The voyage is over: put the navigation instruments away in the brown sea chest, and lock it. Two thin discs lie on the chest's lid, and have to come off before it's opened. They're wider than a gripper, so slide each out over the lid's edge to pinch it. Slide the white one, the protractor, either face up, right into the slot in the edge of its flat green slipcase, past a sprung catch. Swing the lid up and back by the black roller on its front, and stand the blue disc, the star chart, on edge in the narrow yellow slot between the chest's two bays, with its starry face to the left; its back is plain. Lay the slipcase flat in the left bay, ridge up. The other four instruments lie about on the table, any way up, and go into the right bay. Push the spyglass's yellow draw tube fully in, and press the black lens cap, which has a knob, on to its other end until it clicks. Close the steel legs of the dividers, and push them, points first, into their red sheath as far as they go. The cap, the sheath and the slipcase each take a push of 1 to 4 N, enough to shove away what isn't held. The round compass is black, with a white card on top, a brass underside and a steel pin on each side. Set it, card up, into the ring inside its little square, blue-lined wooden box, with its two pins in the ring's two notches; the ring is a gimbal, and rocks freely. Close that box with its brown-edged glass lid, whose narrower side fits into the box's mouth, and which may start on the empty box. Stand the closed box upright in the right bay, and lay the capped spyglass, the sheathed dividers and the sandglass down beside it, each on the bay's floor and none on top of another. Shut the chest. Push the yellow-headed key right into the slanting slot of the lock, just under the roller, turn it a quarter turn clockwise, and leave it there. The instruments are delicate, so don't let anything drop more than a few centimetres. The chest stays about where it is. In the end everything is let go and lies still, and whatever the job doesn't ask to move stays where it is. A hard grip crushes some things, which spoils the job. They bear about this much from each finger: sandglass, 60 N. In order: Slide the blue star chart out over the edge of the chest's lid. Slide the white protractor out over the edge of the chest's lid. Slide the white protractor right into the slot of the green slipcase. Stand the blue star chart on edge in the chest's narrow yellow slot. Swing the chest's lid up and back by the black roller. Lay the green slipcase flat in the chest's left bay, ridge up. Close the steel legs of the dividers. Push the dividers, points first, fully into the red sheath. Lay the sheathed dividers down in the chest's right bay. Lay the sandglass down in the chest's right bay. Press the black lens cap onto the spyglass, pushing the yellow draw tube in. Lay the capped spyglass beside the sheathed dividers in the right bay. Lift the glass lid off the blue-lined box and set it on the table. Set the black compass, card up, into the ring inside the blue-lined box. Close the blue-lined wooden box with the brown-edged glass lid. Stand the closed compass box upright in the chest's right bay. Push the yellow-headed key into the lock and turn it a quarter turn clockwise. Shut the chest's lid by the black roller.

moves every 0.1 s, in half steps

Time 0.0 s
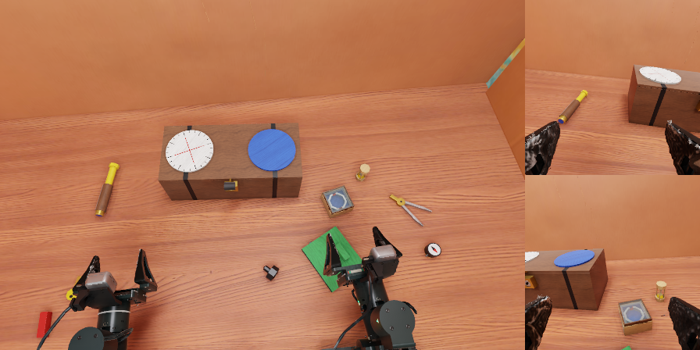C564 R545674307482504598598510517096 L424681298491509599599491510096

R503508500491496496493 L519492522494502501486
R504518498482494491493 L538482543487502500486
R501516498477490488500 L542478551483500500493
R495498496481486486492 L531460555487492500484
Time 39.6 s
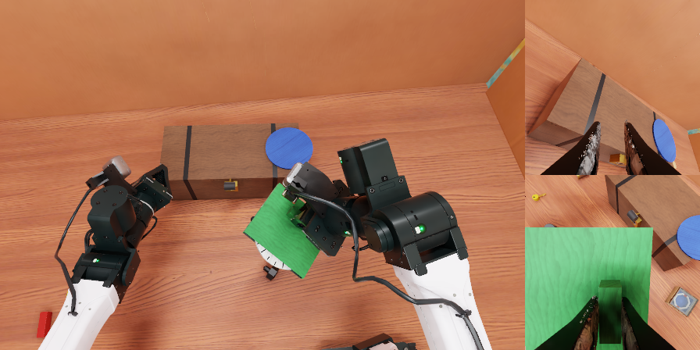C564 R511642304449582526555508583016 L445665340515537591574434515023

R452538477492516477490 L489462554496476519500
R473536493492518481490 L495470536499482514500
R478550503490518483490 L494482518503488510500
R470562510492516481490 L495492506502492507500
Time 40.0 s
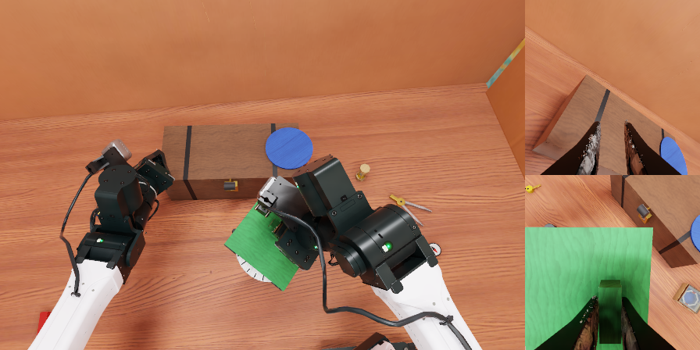C564 R505645300456586526558505581016 L444661346505539592576439522023

R456580505490512480490 L500496503
R470566507490512483490 L505494504
R473572513490512483490 L505494504
R467574518492510484490 L505494504
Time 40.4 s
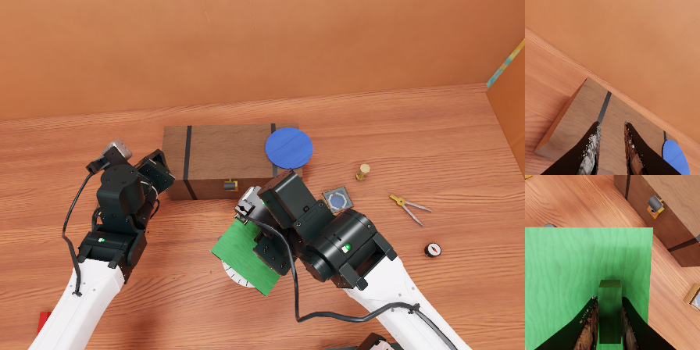C564 R497655299461589525560504580016 L444661346503539592577440523023

R458588516492508481490 L503496502
R470574513490508483490
R475574514492508484490
R470576520495508486490
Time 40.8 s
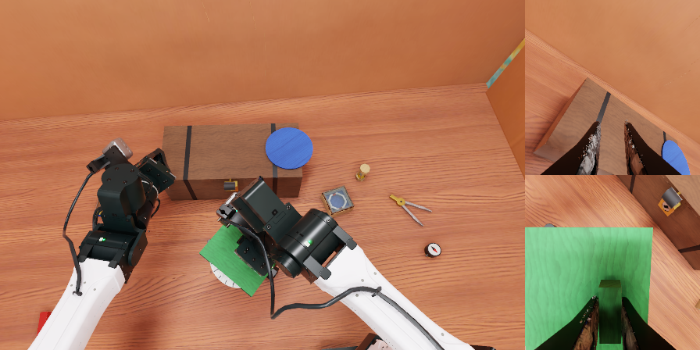C564 R490664301465591522561504579016 L444661346503539592577440523023

R463590520495506484490
R476578515493506482490
R480578517493506482490
R473580523495504486490
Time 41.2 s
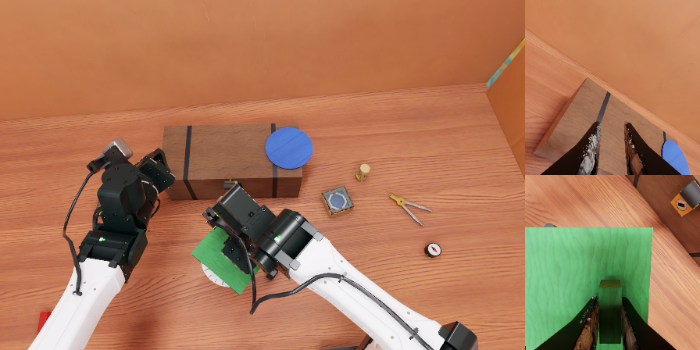C564 R485673302468593521562503578016 L444661346503539592577440523023

R468594523495504486490
R482582514494504485490
R484580515494504485490
R478580523497504488490
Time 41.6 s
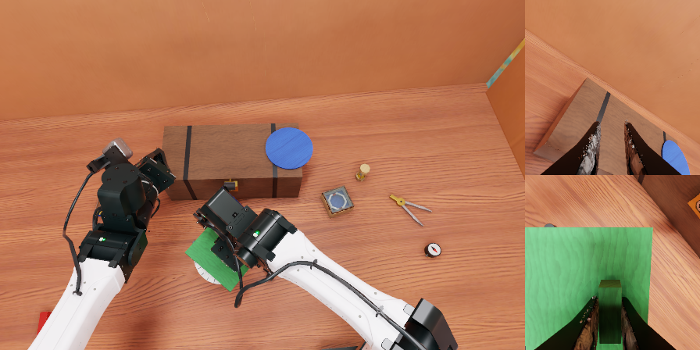C564 R479684306470593520563503578016 L444661346503539592577440523023

R471596526496502485490
R486586515495502484490
R486584515495502484490
R482584521497504488490
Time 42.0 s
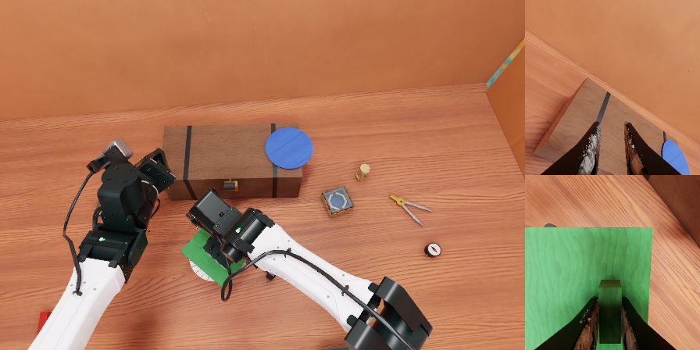C564 R474694308473594519563502578016 L444661346503539592577440523023

R474596525497504488490
R488576516495502486490
R492570511497502488490
R488562516500502490490
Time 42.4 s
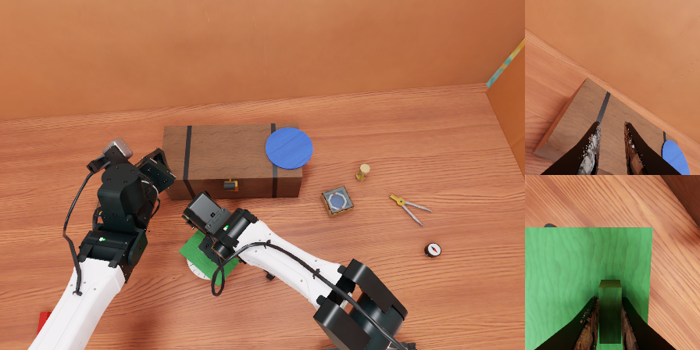C564 R470704311475595518563502577016 L444661346503539592577440523023

R488566516500502490490
R493568512497502488490
R497548510499502492490
R498540509500502493490
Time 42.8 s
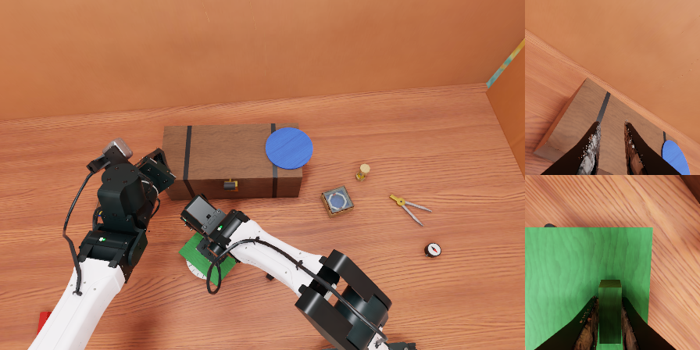C564 R468711312477596517563502577016 L444661346503539592577440523023

R498538509502502494490
R504544505499502492490
R509552502497502490490
R513554500496500489490
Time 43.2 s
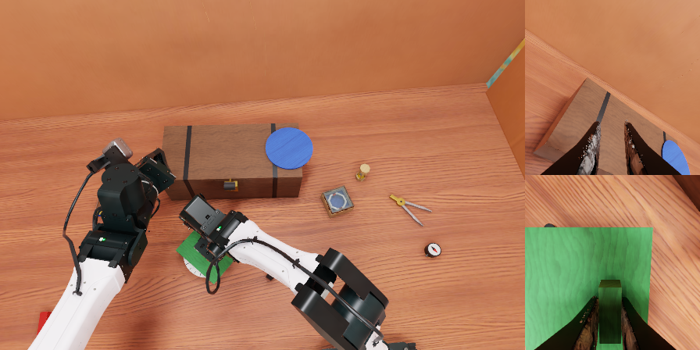C564 R467712313475595519564502577016 L444661346503539592577440523023

R514554498497500488490
R513552500497500488490
R513546500497500490490
R514540498497500490490
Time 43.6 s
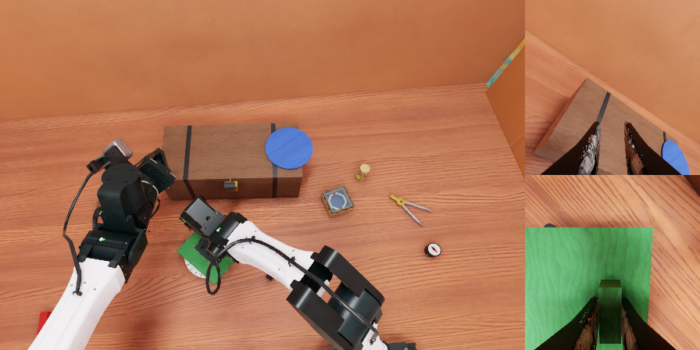C564 R467715313476595518564502577016 L444661346503539592577440523023

R514536498497500490490
R513534500497500490490
R513534500497500490490
R513534500497500490490
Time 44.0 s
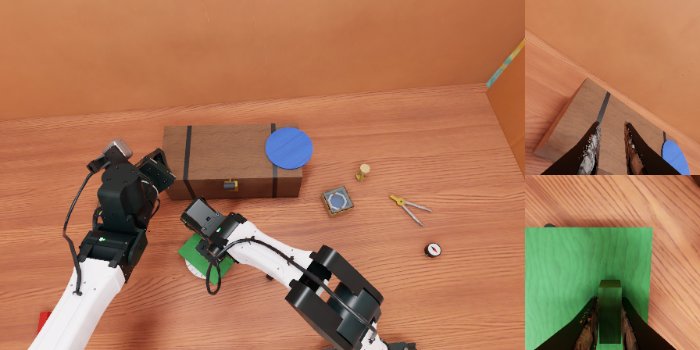C564 R467716313476595518564502577016 L444661346503539592577440523023

R513528500499500492490
R509516502500500493490
R505506504
hold
